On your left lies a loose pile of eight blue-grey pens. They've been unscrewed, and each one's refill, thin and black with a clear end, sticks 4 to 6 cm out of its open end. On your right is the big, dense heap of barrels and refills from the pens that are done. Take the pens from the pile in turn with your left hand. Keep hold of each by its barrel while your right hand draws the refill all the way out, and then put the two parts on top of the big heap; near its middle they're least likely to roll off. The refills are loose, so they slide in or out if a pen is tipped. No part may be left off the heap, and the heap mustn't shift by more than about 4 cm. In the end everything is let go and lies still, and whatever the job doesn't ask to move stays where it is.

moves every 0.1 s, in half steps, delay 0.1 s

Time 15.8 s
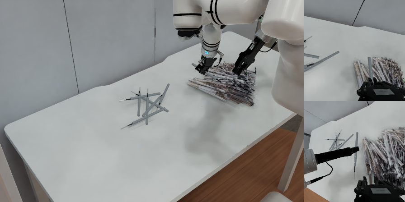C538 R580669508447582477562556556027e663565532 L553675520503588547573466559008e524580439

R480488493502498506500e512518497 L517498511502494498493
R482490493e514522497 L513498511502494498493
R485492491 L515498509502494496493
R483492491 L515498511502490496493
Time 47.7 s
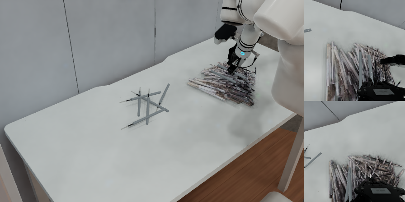C538 R583685549460591490572538559003e654586528 L583682530498589545569469565008e556583454

hold
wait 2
R500500500502500500514 L500500500500500500514
R500500500502500500508 L500500500500500500507
R506486498500500504505 L492494495
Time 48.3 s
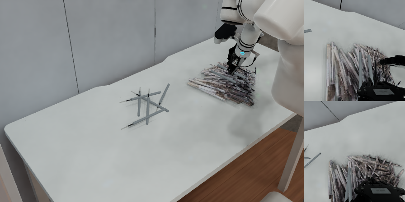C538 R583685549460591490572537559011e655585528 L582682530498589545569469565016e555583454

R514474499498502504500 L487486491
R519464493496502506516 L467484482496492500504
R519460485495500508516 L456482475494484500505e462472501
R522464478495502510511 L444484468494478498500e458470499
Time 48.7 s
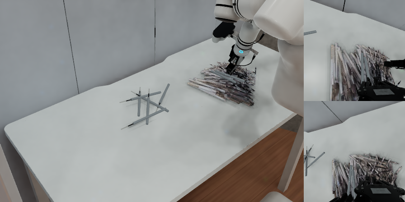C538 R586679547457589488570542558024e661582528 L578679526496590543565470570018e550580454

R522466474495502508500 L440484466494476498500
R522470470495502508500 L434490463492474497500
R518470467495502510500 L435494461492474497500
R518474467495502508500 L437494459492474497500
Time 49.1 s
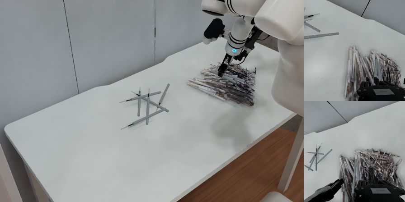C538 R590673540451586485567548556026e671579527 L566677518491592537551472582019e541576453

R516478469495502508500 L437496459492474497500
R510482477497502508500 L437498457492472497500
R509490483498502506500 L439498457492472497500
R503494490 L439500459492474495500
